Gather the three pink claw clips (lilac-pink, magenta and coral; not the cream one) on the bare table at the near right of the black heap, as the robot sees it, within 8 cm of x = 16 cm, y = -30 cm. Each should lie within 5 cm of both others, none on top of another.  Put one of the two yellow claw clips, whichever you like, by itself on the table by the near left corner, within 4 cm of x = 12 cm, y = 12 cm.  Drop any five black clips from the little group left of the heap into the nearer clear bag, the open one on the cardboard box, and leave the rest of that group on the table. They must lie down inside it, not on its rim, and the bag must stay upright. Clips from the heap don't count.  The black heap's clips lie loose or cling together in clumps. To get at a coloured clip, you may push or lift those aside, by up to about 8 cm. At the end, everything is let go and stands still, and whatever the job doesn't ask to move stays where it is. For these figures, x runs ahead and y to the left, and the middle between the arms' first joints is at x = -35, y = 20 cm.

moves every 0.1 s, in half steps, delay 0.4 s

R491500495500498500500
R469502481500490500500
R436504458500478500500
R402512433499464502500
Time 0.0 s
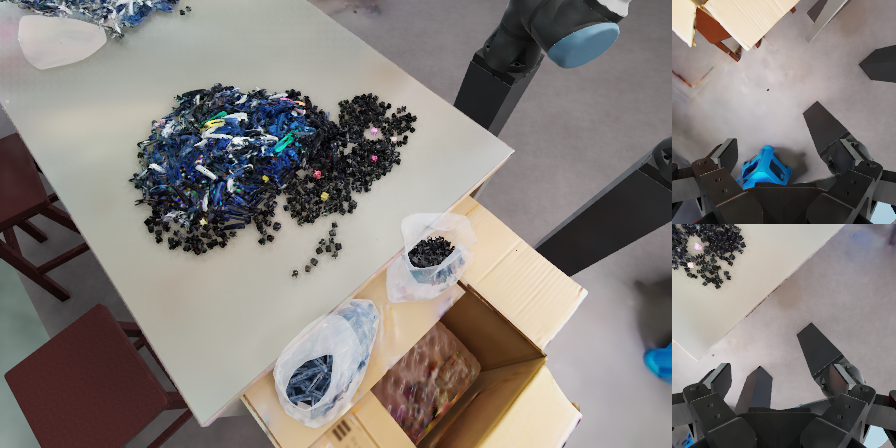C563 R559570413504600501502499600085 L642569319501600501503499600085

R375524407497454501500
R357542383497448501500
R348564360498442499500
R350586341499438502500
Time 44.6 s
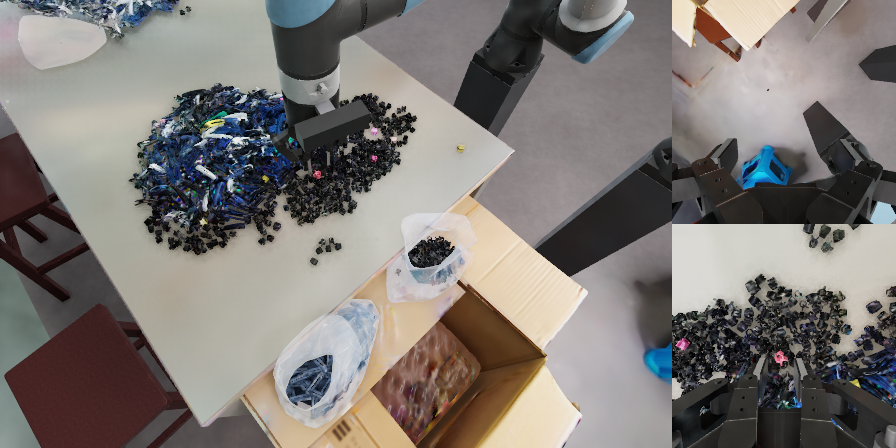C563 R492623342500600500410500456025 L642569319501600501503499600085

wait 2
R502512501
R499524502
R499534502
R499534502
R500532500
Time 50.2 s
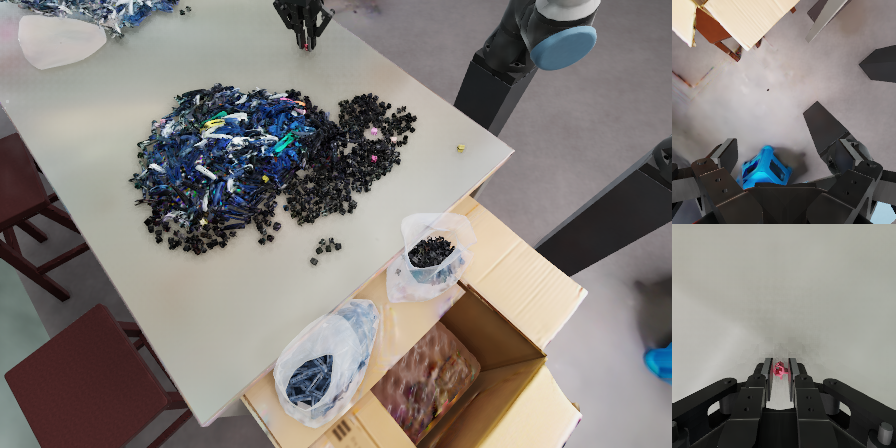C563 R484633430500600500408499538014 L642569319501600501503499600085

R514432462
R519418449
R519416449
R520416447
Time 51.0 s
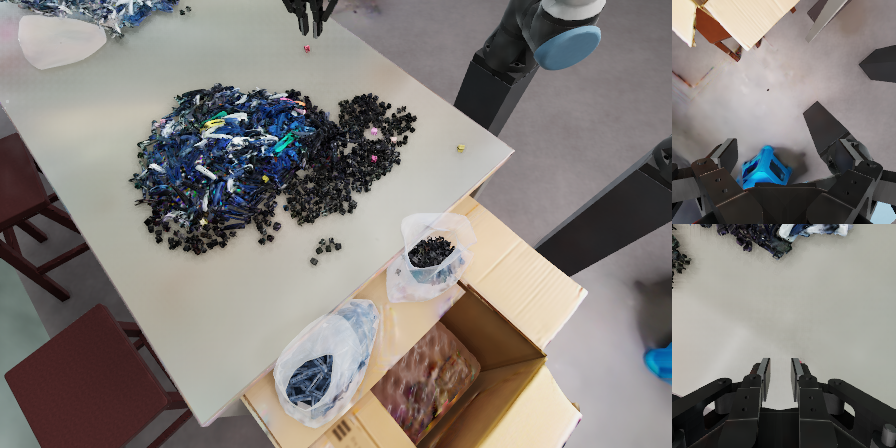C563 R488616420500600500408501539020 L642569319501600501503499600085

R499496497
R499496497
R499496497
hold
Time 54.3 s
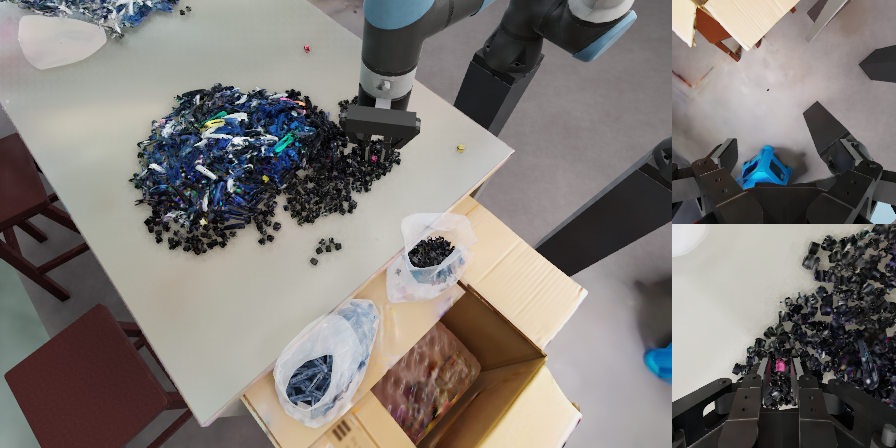C563 R517631351500600500401500516020 L642569319501600501503499600085

hold
hold
R502500501500500500480
R502500501500500500480
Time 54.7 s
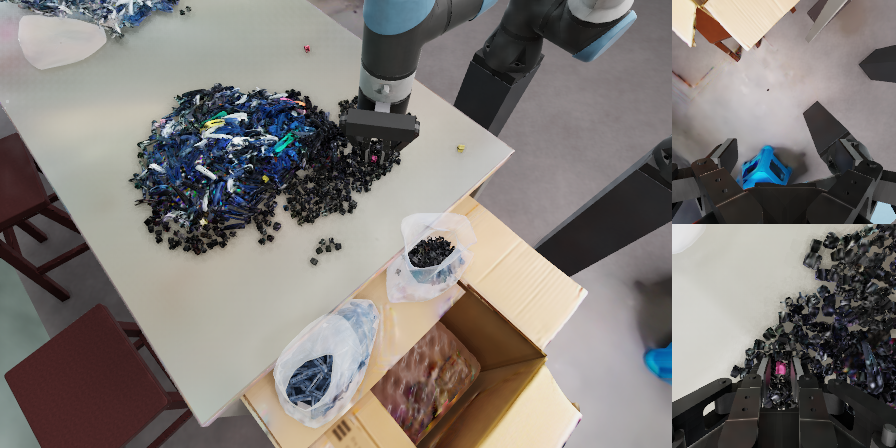C563 R517632351500600500401500516020 L642569319501600501503499600085

R500488500500500500481
R500476500498500499493
R494454515498500499492
R486440529499500502492
R480428541
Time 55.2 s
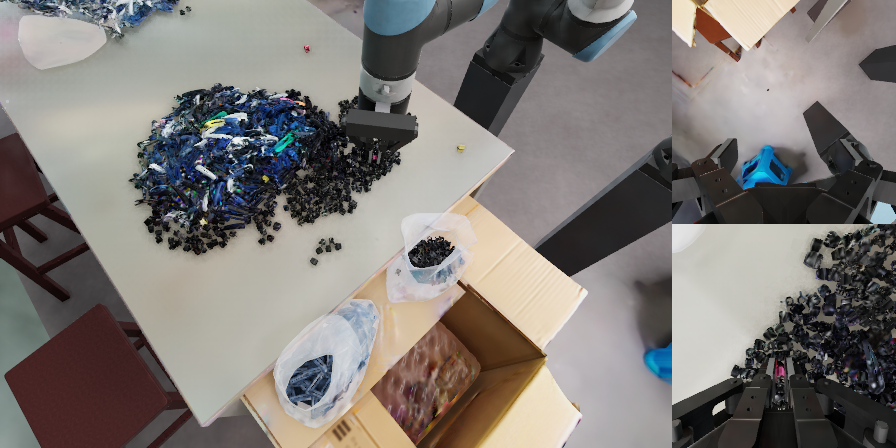C563 R517632351500600501401500516008 L642569319501600501503499600085

R478428540
R486450526
R492472510
R498490499
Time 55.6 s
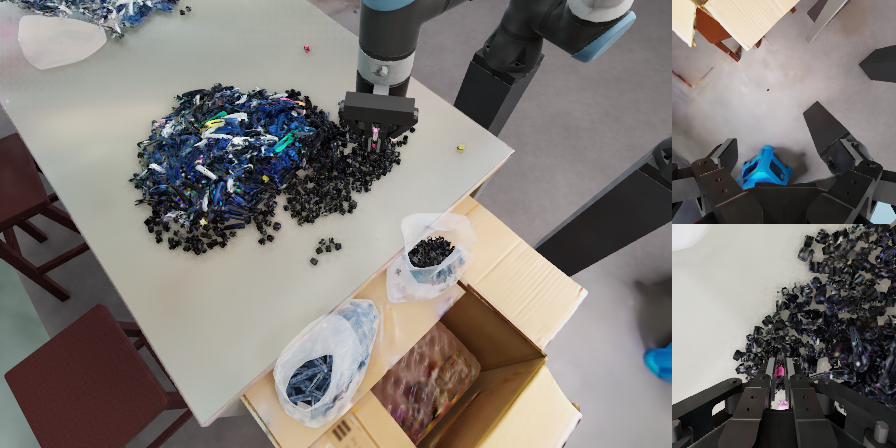C563 R516624355500600501401500516008 L642569319501600501503499600085

R498490499
R498490499
R498490499
R500494500
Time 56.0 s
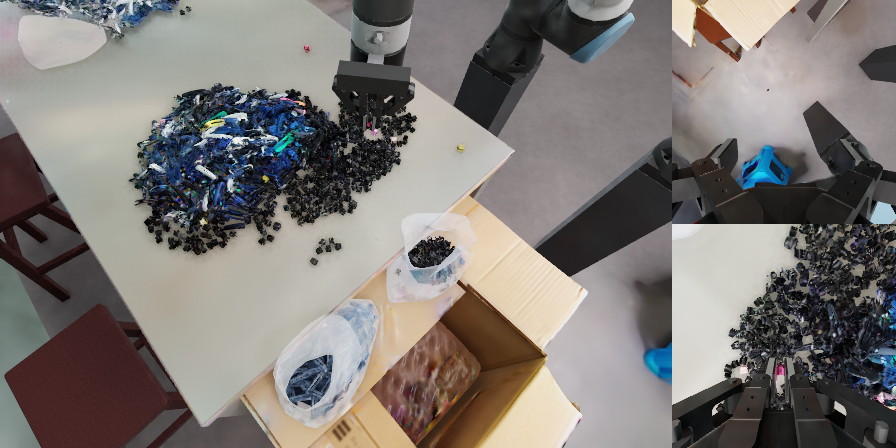C563 R514618358500600501401500516008 L642569319501600501503499600085

R500496500
hold
hold
hold
hold
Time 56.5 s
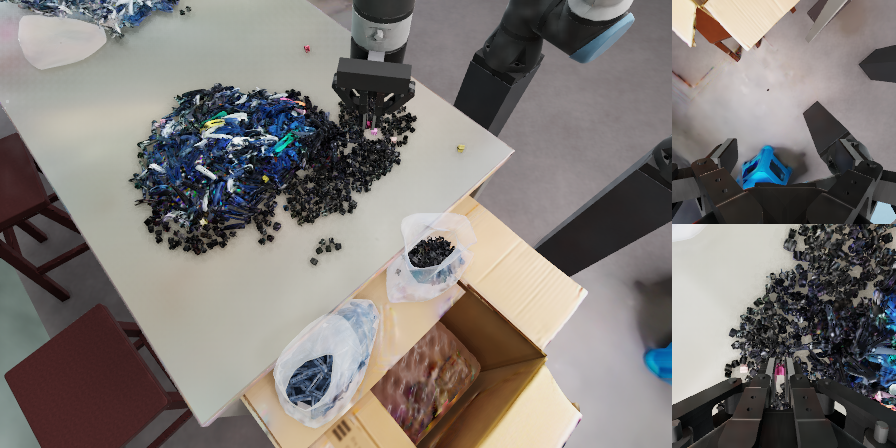C563 R514617358500600500401500516008 L642569319501600501503499600085

R479506525500506500492
R433522593500520500492
R381542684500540500492
R361558759501554498492
R411540684501540498492
R432540686500538500492
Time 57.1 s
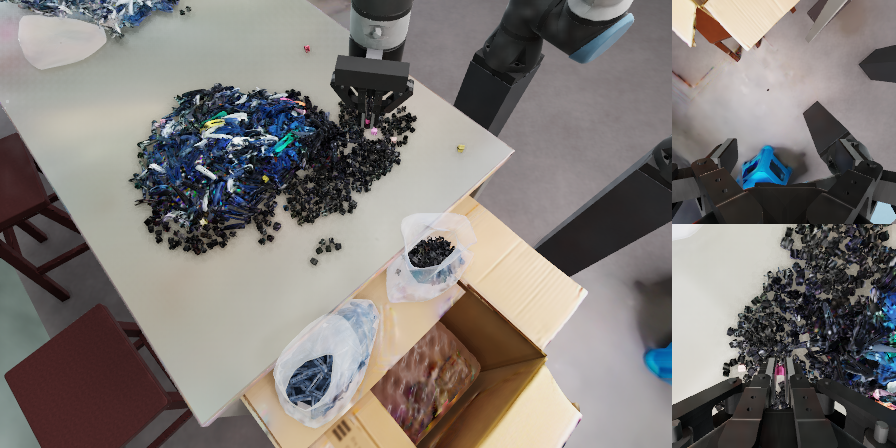C563 R510618363499600500402499520008 L642569319501600501503499600085

R451538676500536500492
R454540684500538500492
R483518586500518500492
R496506523
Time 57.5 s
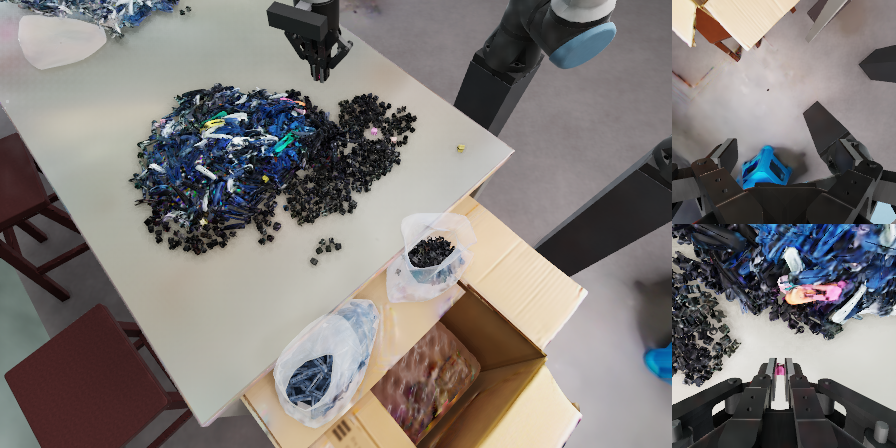C563 R491626398500600500410500545008 L642569319501600501503499600085

hold
R502504501
R503504499
R503504499
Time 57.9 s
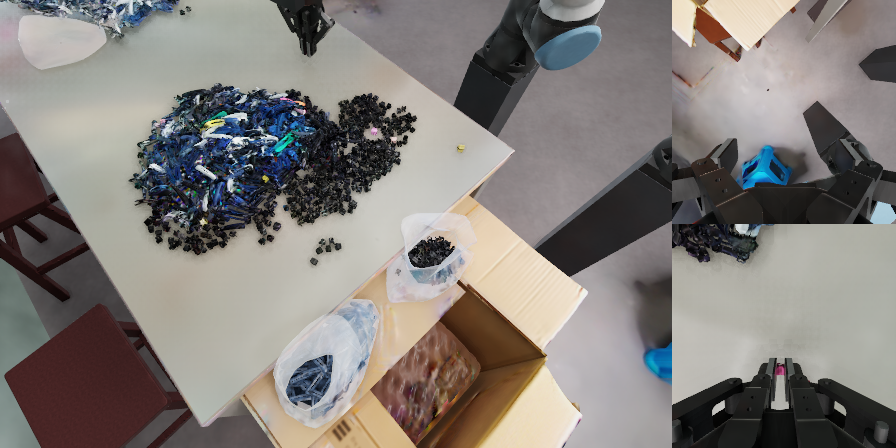C563 R485630422500600500419500558008 L642569319501600501503499600085

hold
hold
hold
R500512500
R500524500
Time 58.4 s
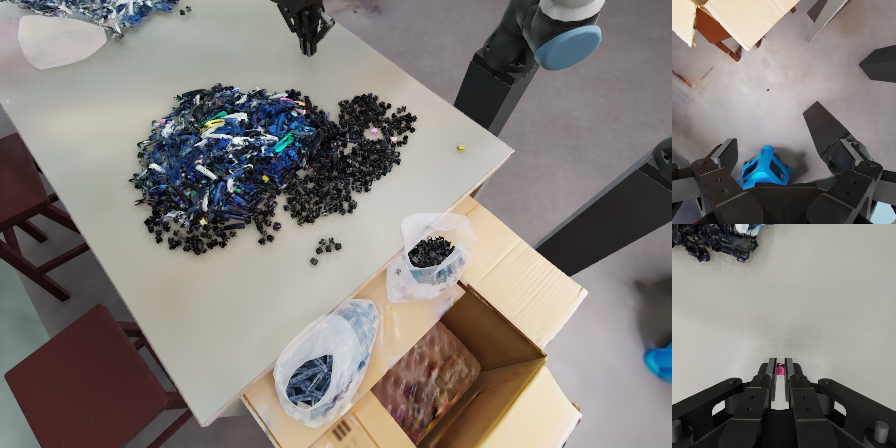C563 R485631422500600500419500558008 L642569319501600501503499600085

R500522500
R500514500
R500504500499500497514
R500504500499500497511
R500492500500500500511
R500480500
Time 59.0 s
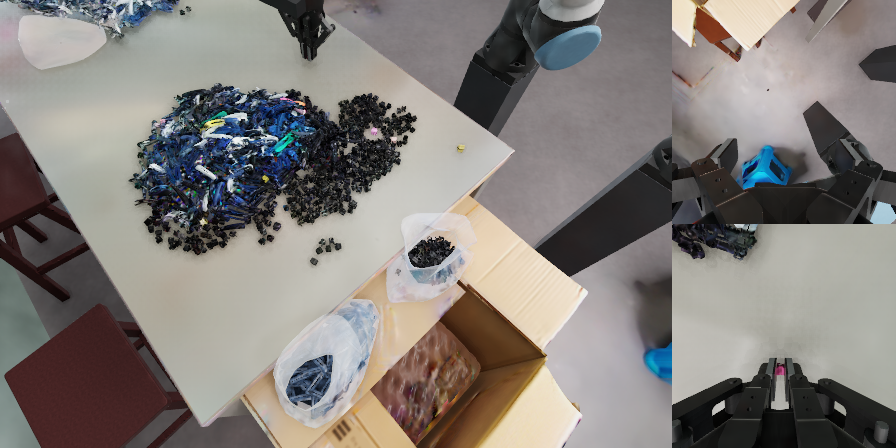C563 R485633422499600500419499558008 L642569319501600501503499600085

R514444478
R527416455
R522428460500500500515
R508462481500500500515
